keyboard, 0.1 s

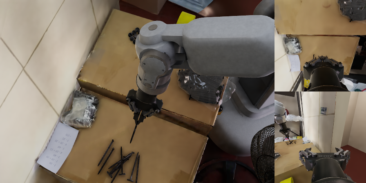R 17 764 773, -74 25 -62, -64 -1 76, 102. L 1 854 280, -17 96 -22, 93 8 -35, 4. Camera 961, 0 92 40, 100 0 0

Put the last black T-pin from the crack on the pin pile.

L> a12 f5 s5 k4 j2 x4
